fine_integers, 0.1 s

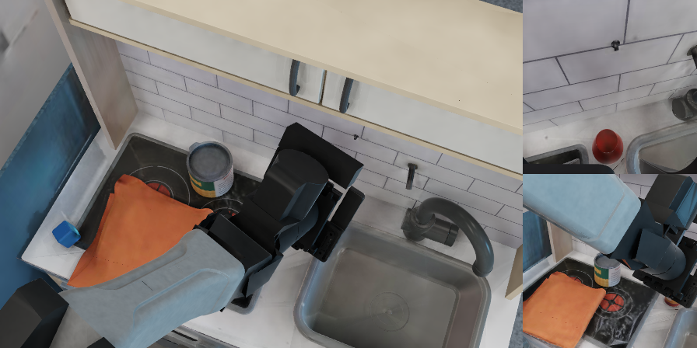R 446 -138 45, 74 -19 -64, -25 -97 0, 67. Camera 116 -203 845, 40 17 -90, 38 -92 0
44605,-13776,4493,27338,-3420,12780,6715

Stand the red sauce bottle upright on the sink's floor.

46979,-14195,4554,27106,-3286,13266,6889
